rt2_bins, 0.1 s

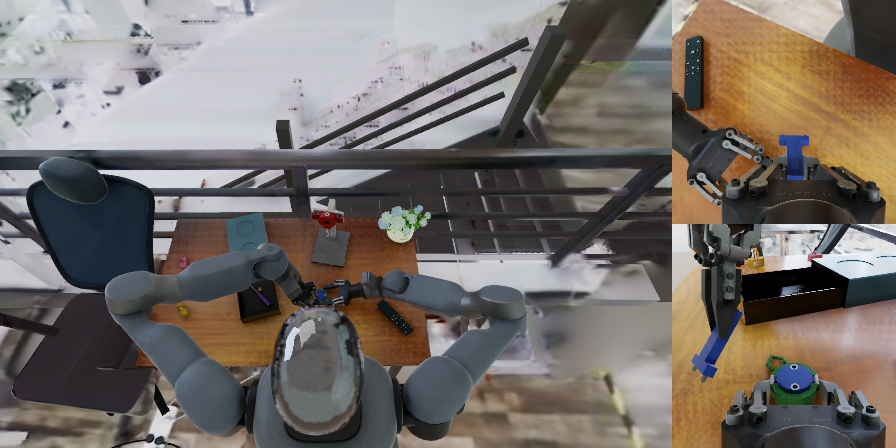R 415 31 12, 8 86 -50, 99 -10 -1, 52. L 347 43 85, -12 -40 -91, -53 80 -28, 18. Camera -94 -32 1268, 55 1 -84, -1 -100 -1

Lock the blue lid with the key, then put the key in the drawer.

0 128 128 128 128 128 128 229 132 130 129 136 118 120 255
